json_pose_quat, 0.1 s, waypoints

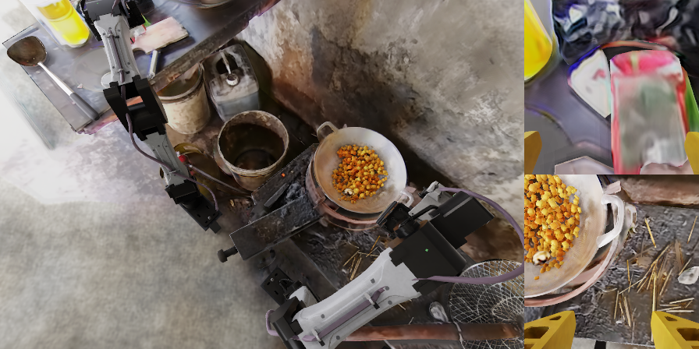R 272 -270 311, 49 0 -87, 3 -100 1, 48. L 211 711 305, 18 74 -65, 97 -24 0, 94. Camera -30 -124 907, 27 25 -93, 68 -73 0
{"right": {"position": [0.272, -0.270, 0.311], "rotation": [0.003, 0.967, 0.017, 0.255], "gripper": 0.048}, "left": {"position": [0.211, 0.711, 0.305], "rotation": [0.259, -0.716, -0.558, -0.330], "gripper": 0.094}}

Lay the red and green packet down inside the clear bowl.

{"right": {"position": [0.271, -0.270, 0.310], "rotation": [0.005, 0.967, 0.015, 0.254], "gripper": 0.049}, "left": {"position": [0.256, 0.759, 0.276], "rotation": [0.267, -0.714, -0.550, -0.341]}}
